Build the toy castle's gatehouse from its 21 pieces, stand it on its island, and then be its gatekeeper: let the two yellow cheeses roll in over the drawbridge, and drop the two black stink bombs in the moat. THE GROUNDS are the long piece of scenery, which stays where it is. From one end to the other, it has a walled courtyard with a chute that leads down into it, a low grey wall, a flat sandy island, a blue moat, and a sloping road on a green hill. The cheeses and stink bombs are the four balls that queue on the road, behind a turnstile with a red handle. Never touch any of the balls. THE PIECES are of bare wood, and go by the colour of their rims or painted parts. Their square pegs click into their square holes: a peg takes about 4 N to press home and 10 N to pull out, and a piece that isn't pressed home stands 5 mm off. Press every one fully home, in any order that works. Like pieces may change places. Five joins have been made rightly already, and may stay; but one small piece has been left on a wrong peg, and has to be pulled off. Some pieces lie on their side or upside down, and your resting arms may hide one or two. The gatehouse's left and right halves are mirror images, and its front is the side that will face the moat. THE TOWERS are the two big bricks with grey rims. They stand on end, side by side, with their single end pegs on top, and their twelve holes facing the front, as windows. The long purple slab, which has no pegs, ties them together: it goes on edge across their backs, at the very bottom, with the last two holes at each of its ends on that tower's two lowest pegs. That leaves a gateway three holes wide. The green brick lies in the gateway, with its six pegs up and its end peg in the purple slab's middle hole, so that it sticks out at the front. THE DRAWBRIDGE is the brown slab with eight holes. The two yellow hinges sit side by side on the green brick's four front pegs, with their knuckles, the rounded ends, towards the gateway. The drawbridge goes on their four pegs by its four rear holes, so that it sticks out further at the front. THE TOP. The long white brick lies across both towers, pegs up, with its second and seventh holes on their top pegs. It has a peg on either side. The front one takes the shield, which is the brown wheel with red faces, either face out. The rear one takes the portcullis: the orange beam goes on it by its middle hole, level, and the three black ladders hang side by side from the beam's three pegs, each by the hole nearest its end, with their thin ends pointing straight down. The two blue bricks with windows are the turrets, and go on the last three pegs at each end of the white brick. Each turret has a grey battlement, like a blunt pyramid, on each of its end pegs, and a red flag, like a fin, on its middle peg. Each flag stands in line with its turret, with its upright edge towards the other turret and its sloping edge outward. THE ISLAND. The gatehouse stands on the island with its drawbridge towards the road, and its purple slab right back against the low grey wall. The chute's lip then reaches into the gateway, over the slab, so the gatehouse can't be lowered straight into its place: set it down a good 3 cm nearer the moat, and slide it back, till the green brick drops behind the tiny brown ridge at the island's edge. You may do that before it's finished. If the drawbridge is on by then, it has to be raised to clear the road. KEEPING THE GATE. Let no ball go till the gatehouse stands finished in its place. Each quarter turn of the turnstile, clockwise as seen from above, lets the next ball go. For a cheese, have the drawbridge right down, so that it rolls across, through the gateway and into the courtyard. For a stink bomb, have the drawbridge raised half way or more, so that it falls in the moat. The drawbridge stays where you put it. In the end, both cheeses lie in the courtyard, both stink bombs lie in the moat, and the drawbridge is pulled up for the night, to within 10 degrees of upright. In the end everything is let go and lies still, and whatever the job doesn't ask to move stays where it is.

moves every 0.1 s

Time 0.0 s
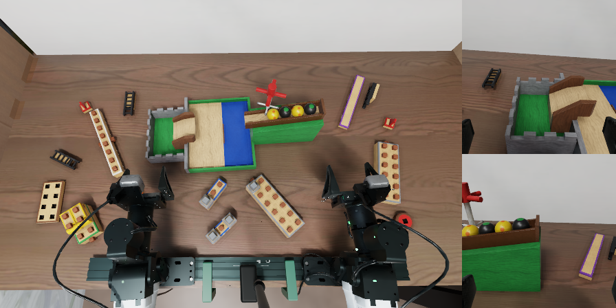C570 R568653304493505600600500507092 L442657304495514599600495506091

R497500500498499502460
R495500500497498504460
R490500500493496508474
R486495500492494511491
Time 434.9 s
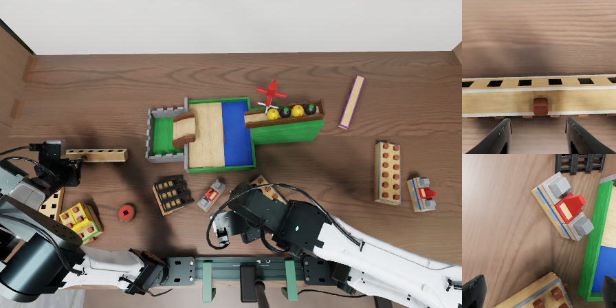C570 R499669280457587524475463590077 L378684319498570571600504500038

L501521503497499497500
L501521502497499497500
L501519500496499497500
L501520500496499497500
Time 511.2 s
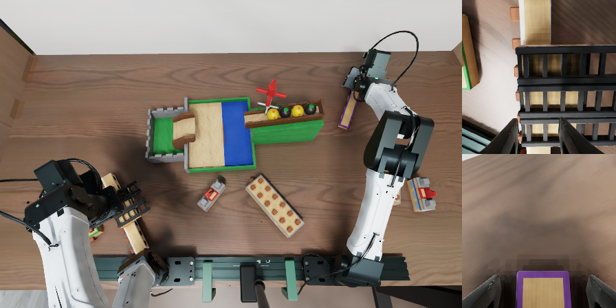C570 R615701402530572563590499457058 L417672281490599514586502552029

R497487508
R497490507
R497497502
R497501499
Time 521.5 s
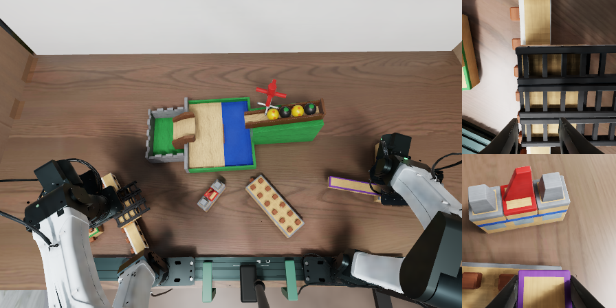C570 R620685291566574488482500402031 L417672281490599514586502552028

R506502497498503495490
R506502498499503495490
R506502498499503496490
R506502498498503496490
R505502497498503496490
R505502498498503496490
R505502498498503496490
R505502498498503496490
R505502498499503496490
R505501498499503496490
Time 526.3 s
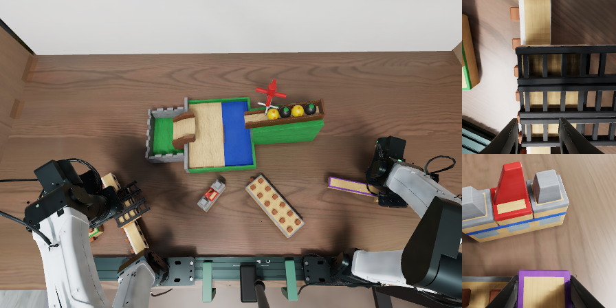C570 R621689290570570485478501402031 L417672281490599514586502552028

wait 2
R499500501499500501490
R498501501
R499500503
R499500504
R500500504
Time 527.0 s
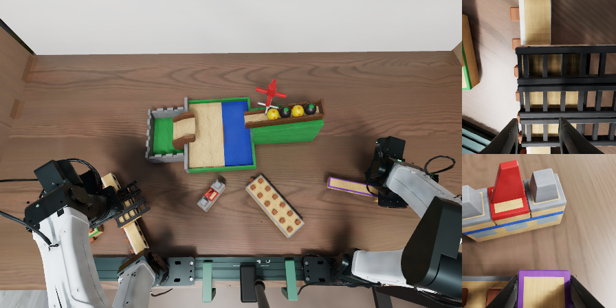C570 R621690290569570485478501403031 L417672281490599514586502552028

R500500504
R500500504
R500500504
R500500504
R500499504
R500498504
R501498505
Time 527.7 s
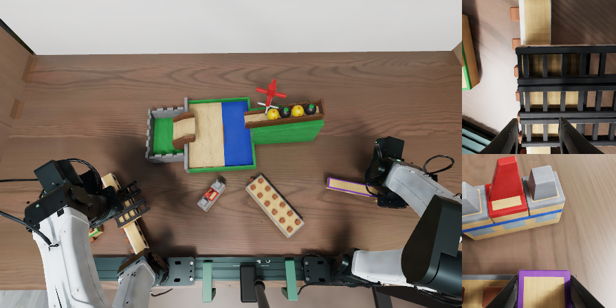C570 R621690290569570484478500402031 L417672281490599514586502552028

R501498505
R501498505
R501498505
R501498505
R501498505
R501498505
R501498505
R501498504
R500499502
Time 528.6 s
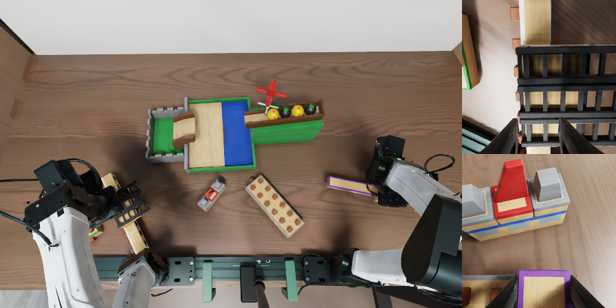C570 R621690291569570485478500402031 L417672281490599514586502552028

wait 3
R500501500
R500502499499500501490
R499504498
R499505498
R500503499
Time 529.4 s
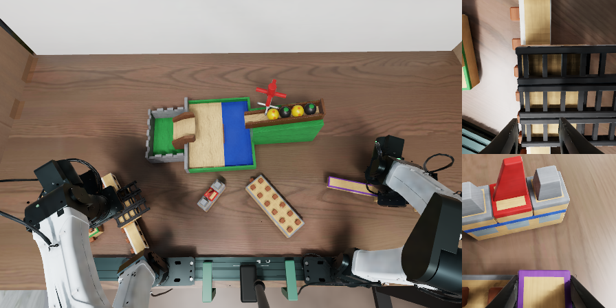C570 R621690290569570484478500402031 L417672281490599514586502552028

R499503498
R499504498499500501490
R499506498
R499507498
R499508497498500501490
R499509497
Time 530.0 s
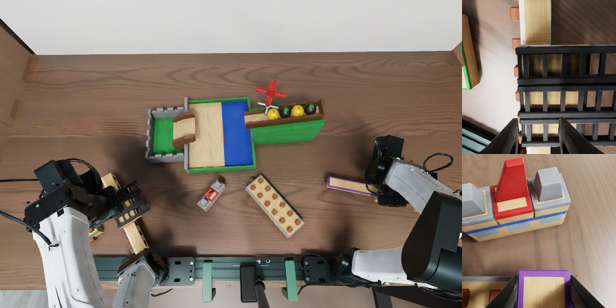C570 R622690291570570484478499402031 L417672281490599514586502552028

R498509497
R497509496498500503490
R497509496498500503490
R497509496499500503490
R497509496499500503490
R497509496498500503490
R497509496498500503490
R495509496499500505490
R493510496500499506490
R492510495500499507490
R492510494500499508490
R490510494500499507490
R489510493500499507490
R489510493500499507490
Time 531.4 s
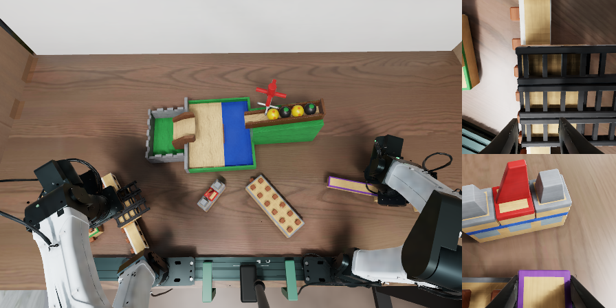C570 R622690291570569484478499402031 L417672281490599514586502552028

R488510492500499507490
R488510491500499507490
R487510491500499506490
R490509492500500506490
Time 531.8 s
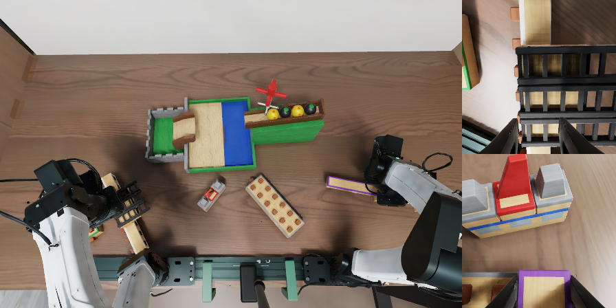C570 R621690291569570485479500402031 L417672281490599514586502552028

R493509493499500505490
R495509493499500505490
R496509494499500505490
R496511494499500505490
R496513494499500505490
R495513494499499505490
R495513494499499505490
R495513494499500505490
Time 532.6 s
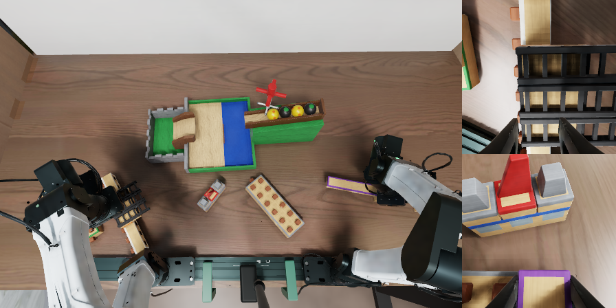C570 R621690291569571485479500402031 L417672281490599514586502552028

R495513493499500505490
R495513493499500505490
R495513493499500505490
R495513493499500505490
R495513493499500505490
R495511490499500505490
R495509486499500505490
R496510488499500505490
R498510489499500505490
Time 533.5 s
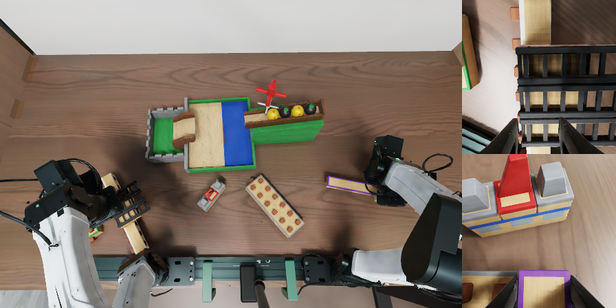C570 R621690291569571486479501402031 L417672281490599514586502552028

R500509492498500505490
R501509493498500505490
R500509496498501505490
R498509497498501504490
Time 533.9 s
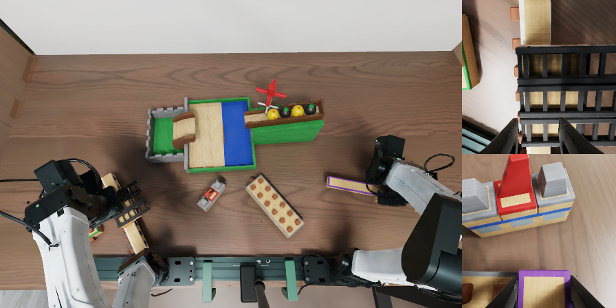C570 R621690291568571485479500402031 L417672281490599514586502552028

R495509498498501504490
R493509499499500504490
R492509496500501504490
R490509495500501504490
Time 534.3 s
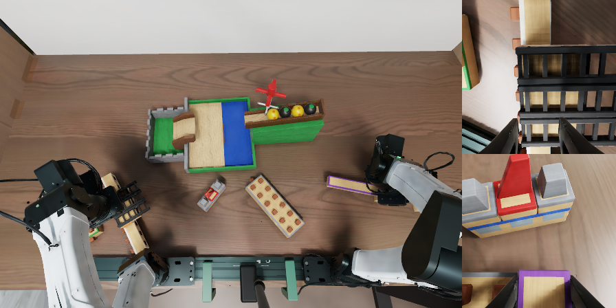C570 R621690291568571484479499402031 L417672281490599514586502552028

R490509493500500504490
R490509492500500504490
R493509491499500504490
R497509491499500504490
R497509492499500504490
R496511491499500504490
R496513491499500504490
R495513491499500504490
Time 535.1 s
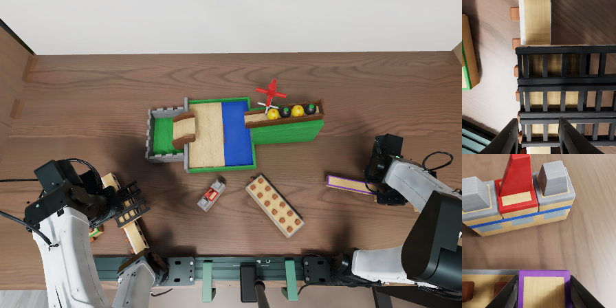C570 R621690292569571485479500402031 L417672281490599514586502552028

R495513491499500504490
R495513491499500504490
R495513491499500504490
R495513491499500504490
R495513491499500504490
R495513490498500505490
R495513490498500505490
R498504495499500502490
R500495500500500500490
R501489500
R502482500
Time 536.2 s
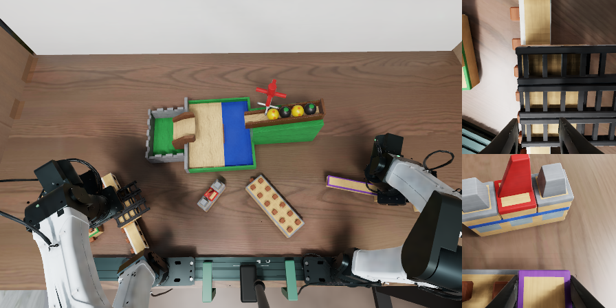C570 R621689291568571483479498402031 L417672281490599514586502552028

R503484499
R504487496503500498490
R504492495
R502495495
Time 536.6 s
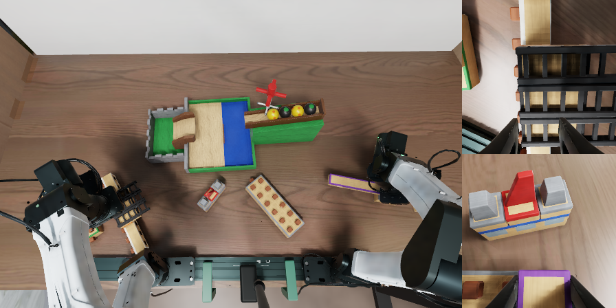C570 R621686292569571485479500402031 L417672281490599514586502552028

R502498493
R502498493
R502498493
R502498493
R502498493
R502498493
R501499494
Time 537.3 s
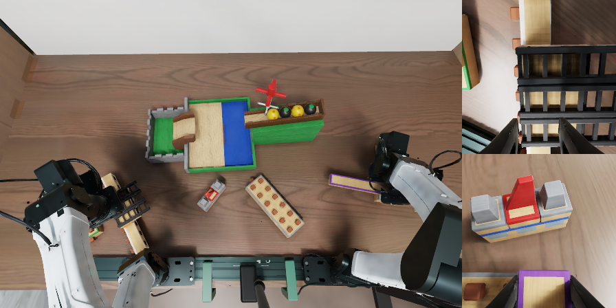C570 R621685292569571486479501402031 L417672281490599514586502552028

R500501494
R500501496
R500501496
R501501496
R500501496
R500501496
R500501497
R500501497
R500501497
R500501497
R500501497
R500500497
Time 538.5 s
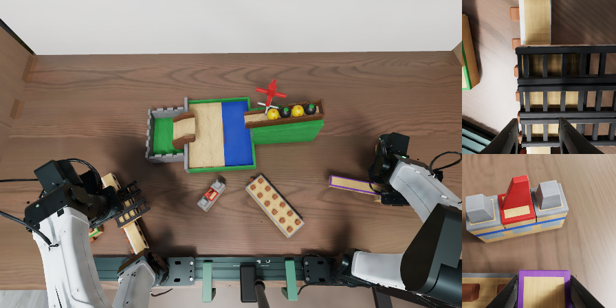C570 R621686291569571485479500402031 L417672281490599514586502552028

R501500498
hold
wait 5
R500502501
R500505501
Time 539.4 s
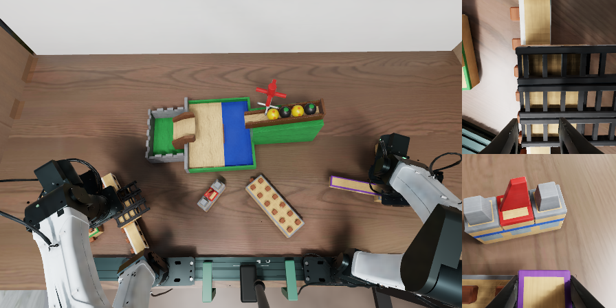C570 R621686291569570485479500402031 L417672281490599514586502552028

R500508500501500500490
R500510499
R500509498
R499507499
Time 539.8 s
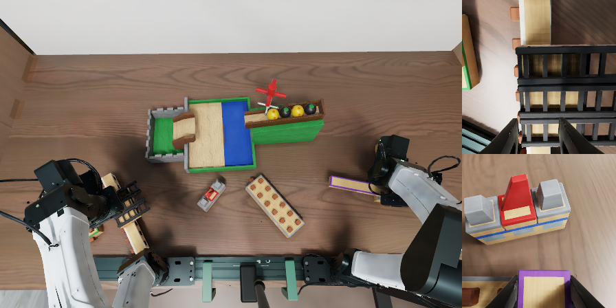C570 R622687291570570487479503402031 L417672281490599514586502552028

R499506499
R499506499
R499506499
R499506499
R499506499
R499505499
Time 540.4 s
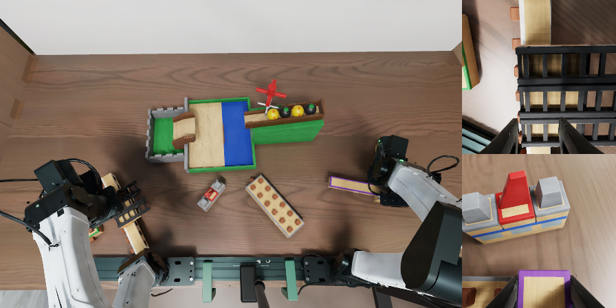C570 R622688290570570486479501402031 L417672281490599514586502552028

R499503500
hold
hold
R499503501
R498506501
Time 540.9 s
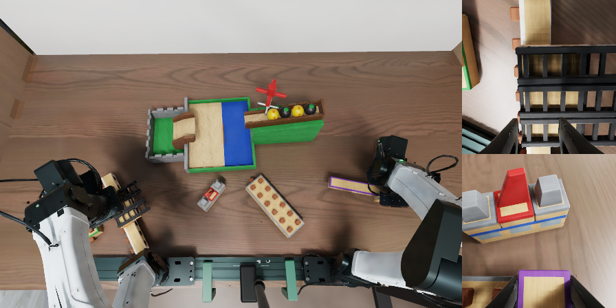C570 R622689291570570486479501402031 L417672281490599514586502552028

R498505501
R498503500
R498502500
R498501500
R498501500
R498501500
R498501500
R498501500
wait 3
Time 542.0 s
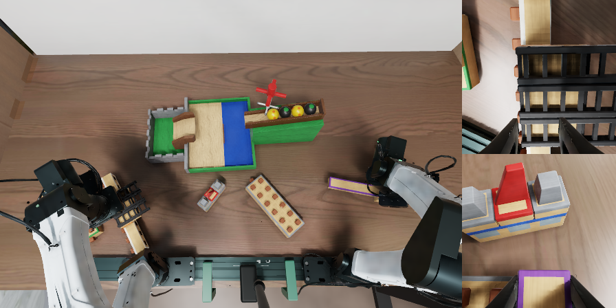C570 R622689290570570485479500402031 L417672281490599514586502552028

hold
hold
hold
hold
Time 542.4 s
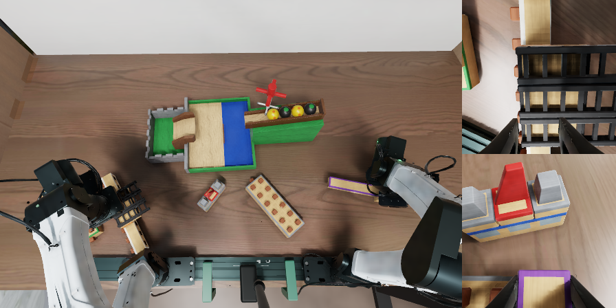C570 R622689290570570486479501402031 L417672281490599514586502552028

hold
hold
R500501501
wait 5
R500501500
R500502499499500501490
R500503499
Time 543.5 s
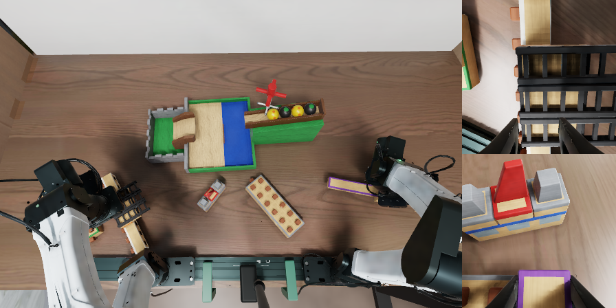C570 R621690290569570485479500402031 L417672281490599514586502552028

R500503499
R500502499
hold
R500503499
R500505499499500501490
R500506499
R500508499
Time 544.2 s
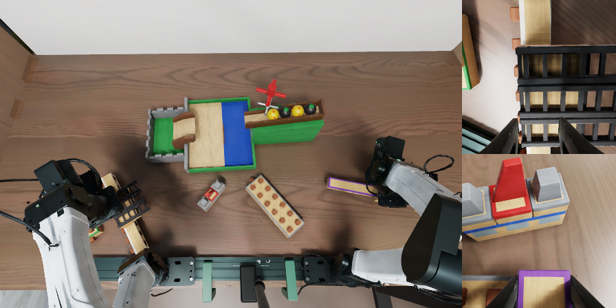C570 R622690290570570485479500402031 L417672281490599514586502552028

R499508498
R498508498
R498508497498500503490
R498508498498500503490
R498508498498500503490
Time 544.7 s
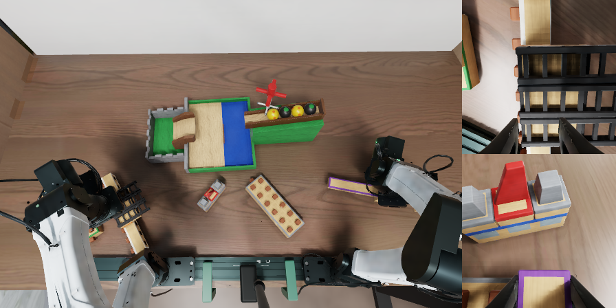C570 R622690290570569485479500402031 L417672281490599514586502552028

R498508498498500503490
R498508498499500503490
R498508498499500503490
R495509497499500505490
R493510496499500506490
R492510496499500507490
R492510497500500507490
R491510497500500507490
R489510497500500507490
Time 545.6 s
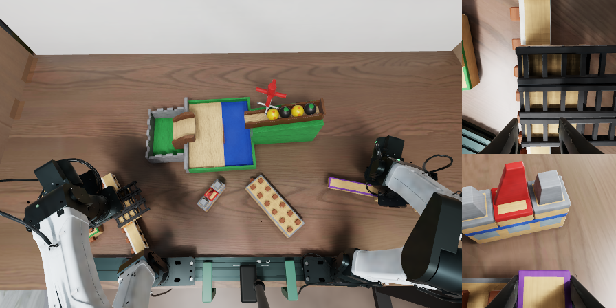C570 R622690290571569484478500402031 L417672281490599514586502552028

R488509497500499507490
R488509497500499507490
R489509497500499507490
R489509497500500506490
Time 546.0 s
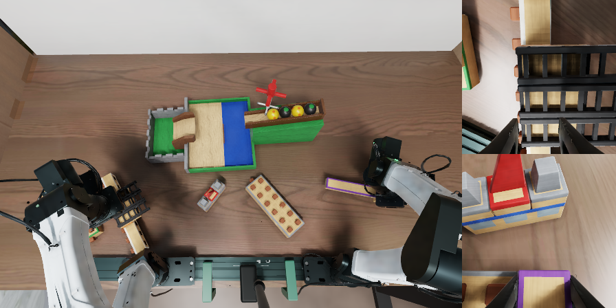C570 R620691290568571485479499402031 L417672281490599514586502552028

R494506497500500504490
R499504499
R501503499
R502503499
R502505499
R502507499
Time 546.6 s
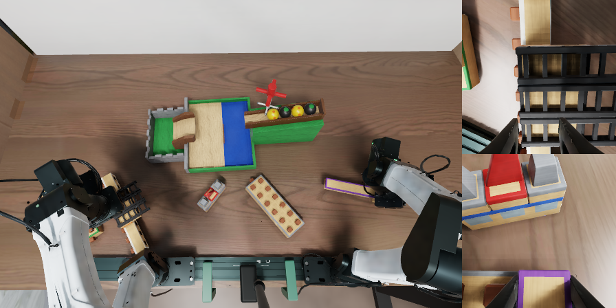C570 R619692290568572485479499402031 L417672281490599514586502552028

R501507499
R501506498
R500506498499500503490
R500506498499500503490
R500506498
R500506498
R500506498499500503490
R500506498499500503490
R500510499500500502490
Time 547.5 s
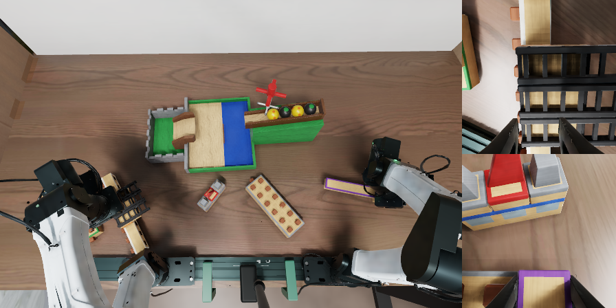C570 R620692290568572485479499402031 L417672281490599514586502552028

R500513499500501501490
R498518497501502504490
R496522495501503508490
R494524494501503510490
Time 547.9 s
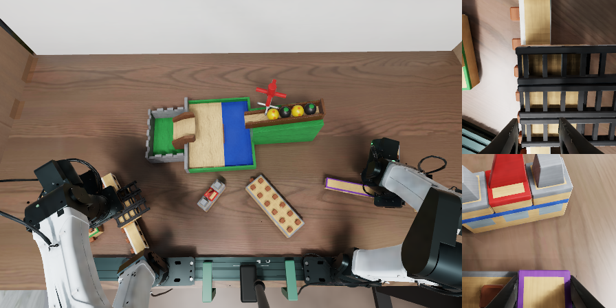C570 R620693291569570485479500402031 L417672281490599514586502552028

R493525494501504511490
R493524494501504511490
R493524494501504511490
R500500500500500500490
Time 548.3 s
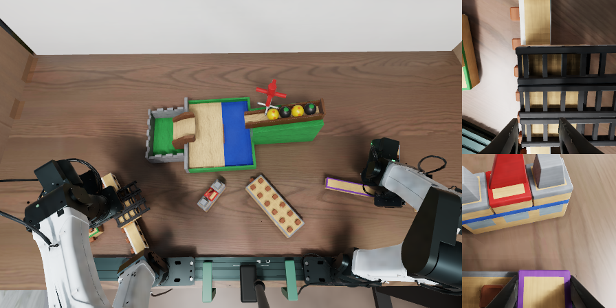C570 R620693291570570485479500402031 L417672281490599514586502552028

R500500500500500500490
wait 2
R500501499500501501514
R500501499500501501507
hold
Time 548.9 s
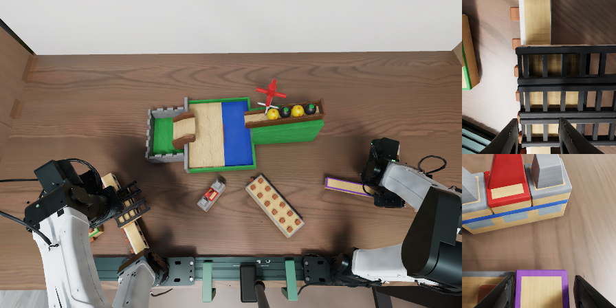C570 R620693290570570485478500402039 L417672281490599514586502552028

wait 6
R500501502
R500501502
hold
hold
R495496502
R490491503
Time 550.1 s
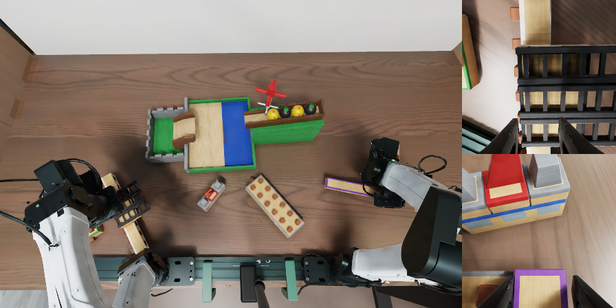C570 R620693290569571483478498402038 L417672281490599514586502552028

R482481506
R476471511503499499500
R478469517502494500520
R482472521500490501520
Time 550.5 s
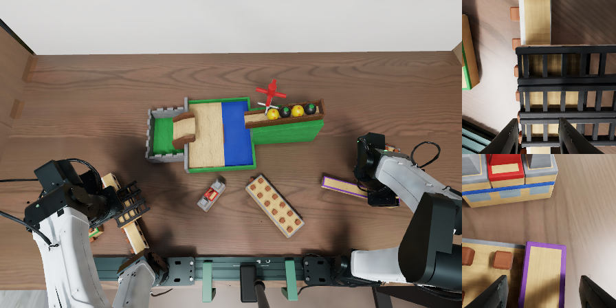C570 R612688290566572481483490402052 L417672281490599514586502552028

R486478519496486503509
R487482517493482504500
R489484514490480505500
R489484514489478506500
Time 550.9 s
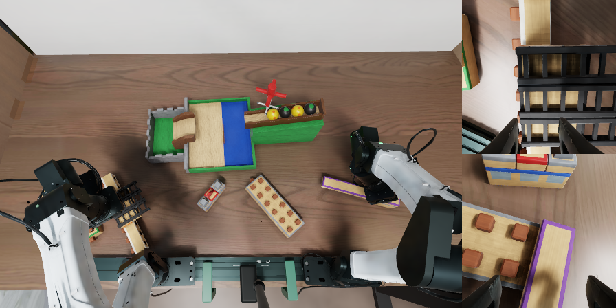C570 R607685293564575483498479402057 L417672281490599514586502552028

R489484514489477506500
R489484514489476506500
R489484513488476506500
R490485512488476506500
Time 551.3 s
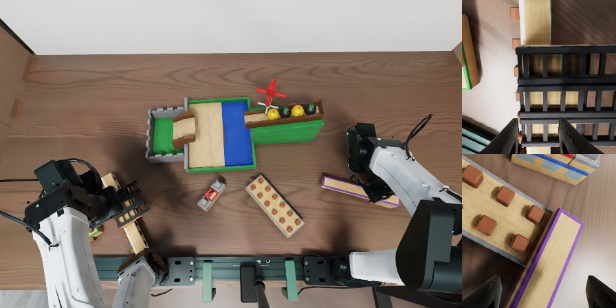C570 R603684295560578484521465408057 L417672281490599514586502552028

R490485512489475506500
R490486512489475506500
R490485512489475505500
R490485512489475505500
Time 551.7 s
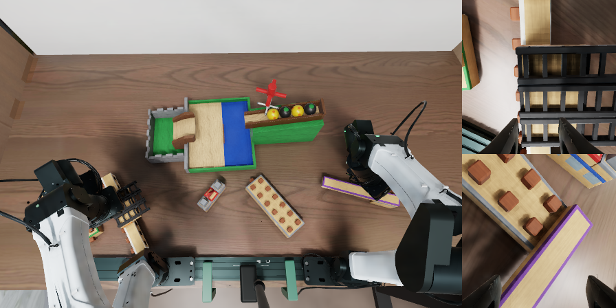C570 R600683297557581485543455421057 L417672281490599514586502552028

R489486511489475506500
R489486511490474506500
R489487510490474506500
R489486510490474506500
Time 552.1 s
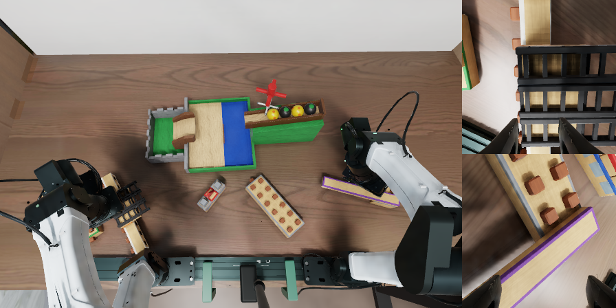C570 R596682298554583486562450440057 L417672281490599514586502552028

R490486510490474506500
R490486511491473506500
R489487510491473506500
R489486509491473506500
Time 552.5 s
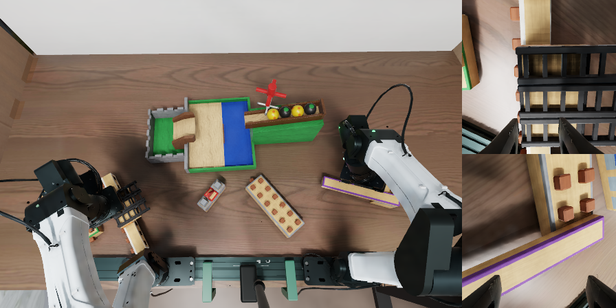C570 R593681299550585487578449463057 L417672281490599514586502552028

R489486509491473506500
R489486509492473506500
R488486509492473506500
R488486509492473506500
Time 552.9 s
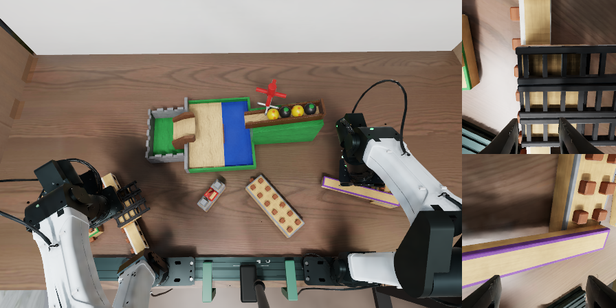C570 R590680299547587488587452489057 L417672281490599514586502552028

R488487509493472506500
R489487509493472506500
R489487508493472507500
R489487508493472507500
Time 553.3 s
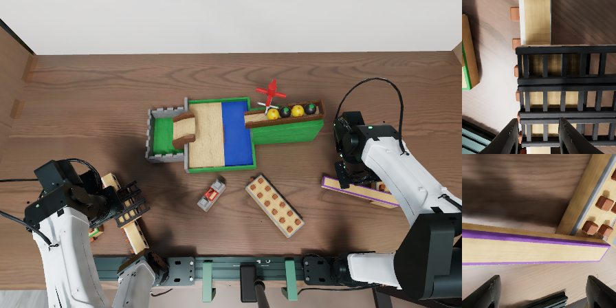C570 R587680300543589489590459516057 L417672281490599514586502552028

R488487508493472507500
R487488508493471507500
R487488508494471507500
R488488507494471507500
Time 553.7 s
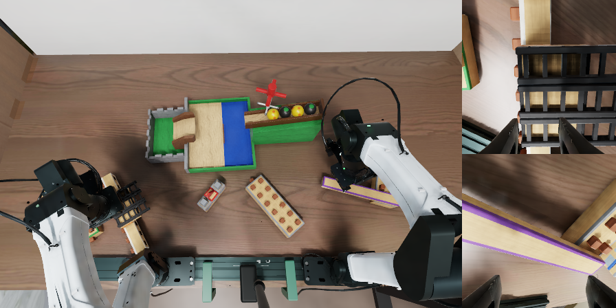C570 R584679300539591489585469541057 L417672281490599514586502552028

R488488506494471507500
R488488507495471507500
R487488507495471507500
R487489506495471507500
